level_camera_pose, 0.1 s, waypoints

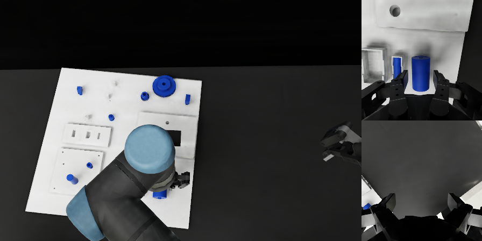R 271 539 117, 2 100 1, 77 -1 -64, 85. L -48 803 149, 0 100 -1, 100 0 -5, 43. Camera 848, 0 93 36, 100 0 0
R568635279502600501577499436085 L488701287500600499600500495043

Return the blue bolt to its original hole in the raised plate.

L488695287500600499600500496025
